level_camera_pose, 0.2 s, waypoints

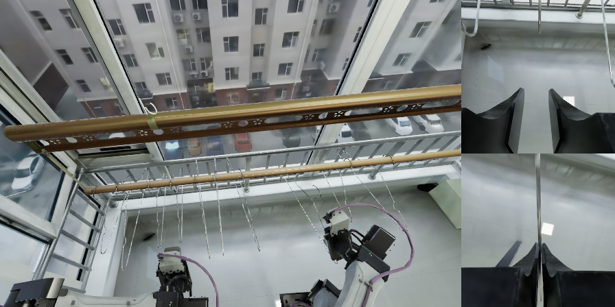R 311 788 238, -20 69 70, 94 -6 33, 3. L -188 782 160, -10 50 86, 99 -1 12, 29. Camera 859, -2 78 63, 100 3 0
R578697309480569570594494533003 L453696290490550586599499512029

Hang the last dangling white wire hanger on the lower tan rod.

R580684308492572569599499512000 L453696290490549586599499512030
